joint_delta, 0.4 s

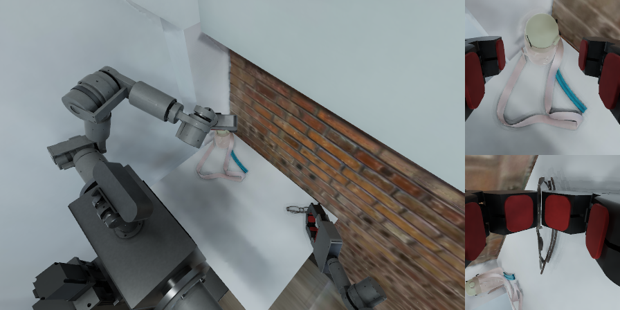R joints 8 44 -50 -81 42 -16 145, 602 -301 39, 60 57 -56, -41 -37 -83, 1. L joints -72 113 -153 78 38 86 -116, 513 243 263, 41 36 -84, 65 -76 0, 106. Camera 86 -283 1106, 37 38 -85, 72 -69 0

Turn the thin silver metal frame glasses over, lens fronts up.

R566420423453471454490563 L498488500510499496503500
